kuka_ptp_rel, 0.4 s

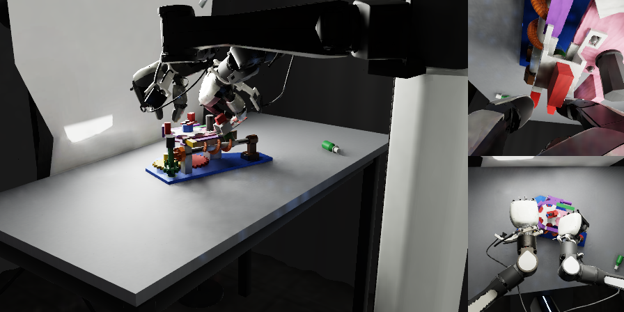R joints -9 -105 75 -64 -83 -18, 449 -44 132, -9 -56 -83, 99 2 -11, 23, tips -12 -96 79, -12 -48 84, -23 -74 14, -41 -74 7, -58 -73 -5. L joints 12 -64 57 70 53 -23, 499 157 159, 7 -33 -94, 98 21 0, 30, tips 11 -100 79, 13 -44 78, 18 -72 14, 35 -73 4, 53 -71 -3. Camera -527 1046 492, 64 -71 -31, -74 -67 0

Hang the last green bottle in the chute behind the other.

R: PTP_REL {A1 2.87, A2 -0.38, A3 -0.29, A4 1.90, A5 -1.69, A6 -2.05}
R: GRIP(30.4)
L: GRIP(36.4)
